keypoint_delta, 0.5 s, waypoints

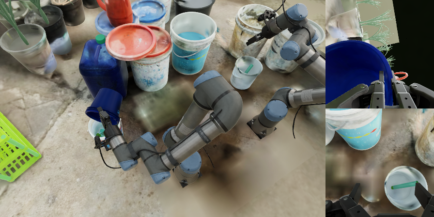R 529 814 964, -26 88 40, 86 1 51, 87. L -311 850 514, -53 -14 83, 23 -97 -2, 11. Camera 1249, 0 85 52, 100 0 0

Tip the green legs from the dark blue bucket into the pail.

L513441507512582514517561502
